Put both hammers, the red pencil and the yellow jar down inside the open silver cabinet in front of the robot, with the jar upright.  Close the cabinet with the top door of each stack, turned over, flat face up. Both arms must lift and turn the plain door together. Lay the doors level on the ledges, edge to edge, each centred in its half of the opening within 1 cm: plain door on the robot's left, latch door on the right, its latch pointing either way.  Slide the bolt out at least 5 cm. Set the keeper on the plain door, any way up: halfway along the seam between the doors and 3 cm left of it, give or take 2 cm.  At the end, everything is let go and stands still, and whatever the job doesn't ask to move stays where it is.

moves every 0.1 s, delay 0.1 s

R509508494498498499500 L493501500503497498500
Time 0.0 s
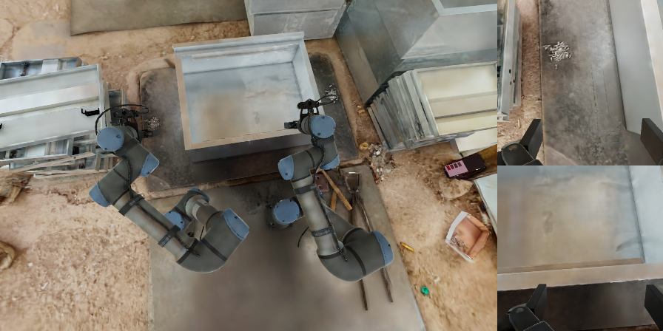C572 R569741381496587550599498511087 L397740362494587549599500511088

R518516488496497499500 L487503499506494495500
R535530477493494498500 L474505498512488491500
R544537471492493498500 L466506498516484488500
R552544465490491497500 L457506498520480485500
R552544465490491497500 L455504498522479485500
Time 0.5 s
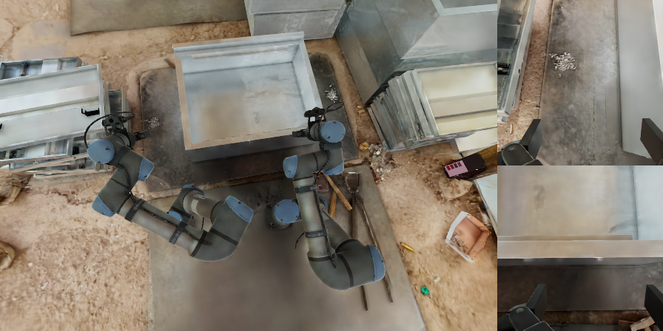C572 R582752372495591542598497519087 L388742362496579561596486525088

R553545464490491497500 L454496500522478484500
R553546464490491497500 L455488502522478484500
R553546464489491497500 L457474507522478483500
R553546465489491497500 L458467509522478484500
R553545465489491497500 L463460511520479485500
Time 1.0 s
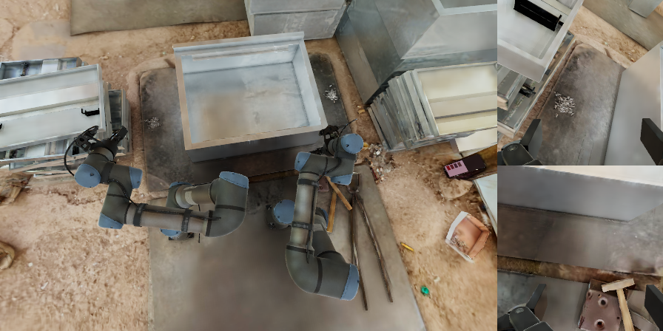C572 R606772357495596526594496533087 L367737363488556582576452544088

R553545464490491497500 L466459511518481486500
R553545465490491497500 L470463509517483487500
R553546464490491497500 L471467507517484488500
R552544466490491497500 L473475502516484488500
R550542466490492497500 L473479499516483488500
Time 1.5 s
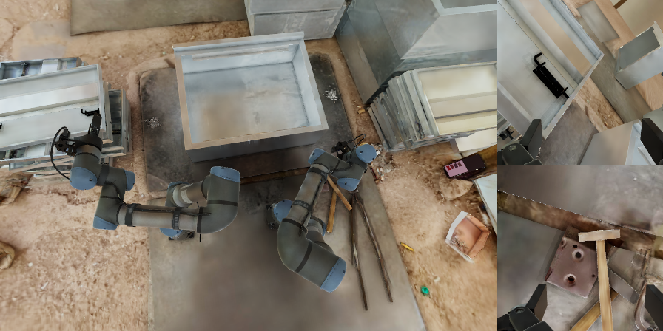C572 R630792341497599510589498546087 L353720366472535589550426545088

R540533474492494497500 L472488494517483487500
R530526480494495498500 L471493491517482487500
R514512491498497499500 L469503484519482486500
R506505495 L468509479519480485500
L465517473521479484500
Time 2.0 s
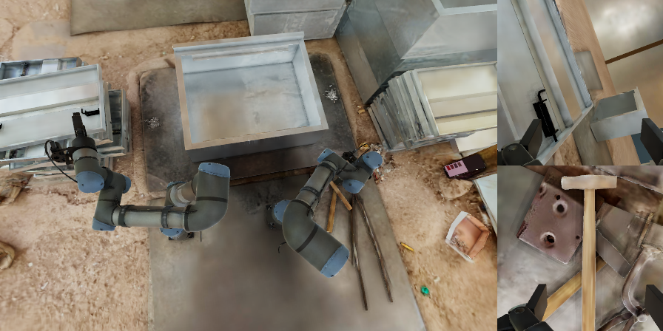C572 R644804332500600500584500554087 L340716362453518586522408532088

L465518472521478483500
L467519473521480485500
L470517475519482486500
L477514481514486490500
L483510486510490492500
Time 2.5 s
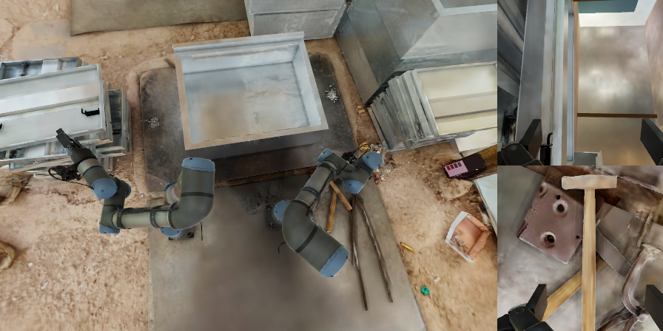C572 R644804332500600500584500554087 L326724351431507572494400504088

L493505494505495496500
L497502497502498498500
hold
hold
hold
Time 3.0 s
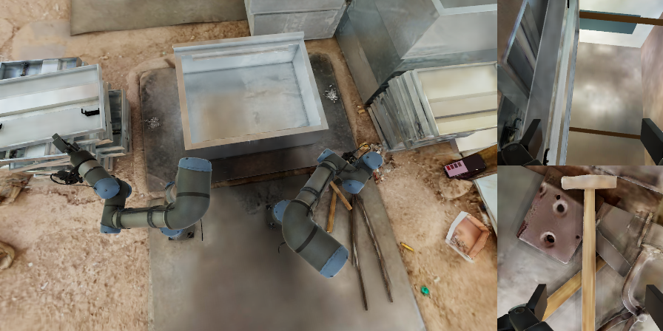C572 R644804332500600500584500554087 L323726348426506567488401497088

hold
R499513502500500500486
R498525504499500500486
R495543507499500500462
R494551508499500500475
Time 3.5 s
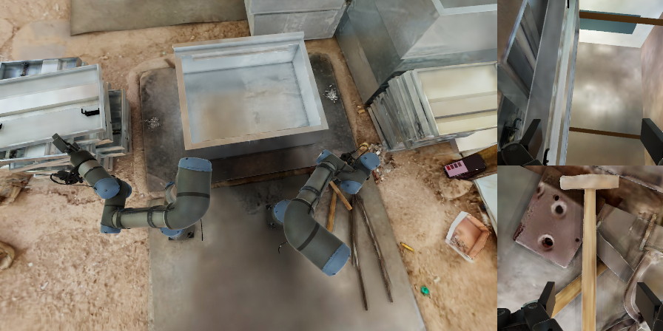C572 R643812333500600500584500554073 L323726348426506567488401497088

R495551506500500500467
R497544505500500500481
R498535502500500500490
R498531502
R499523500
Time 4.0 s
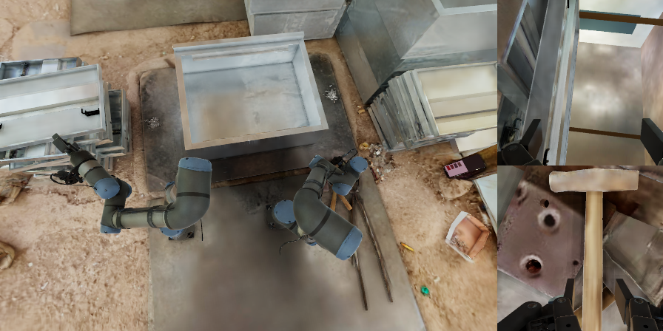C572 R642830335500600500584500554039 L323726348426506567488401497088

R500519501
R500515500
R500514500
R500508500500500500461
R500500500
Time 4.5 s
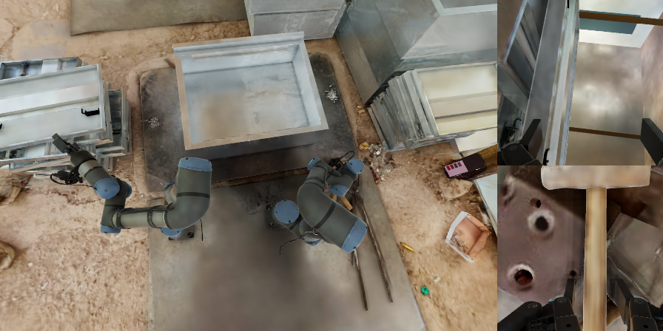C572 R642835335500600501584499554039 L323726348426506567488401497088

R500500500500500500500
R497491496499500501515
R497493496499500501519
R500493500500500500519
R500500500500500500512
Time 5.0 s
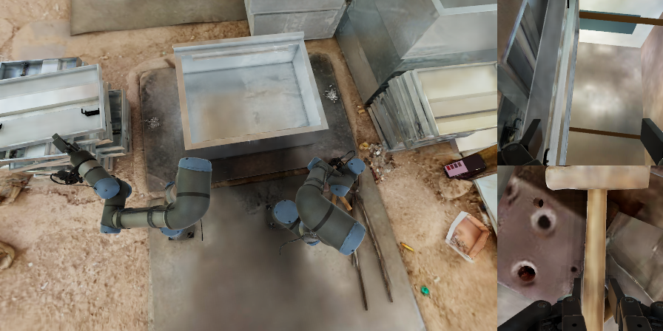C572 R642833335501600501584499554038 L323726348426506567488401497088

hold
hold
R500500500500500500461
R500500500500500500461
R500500500500500500462
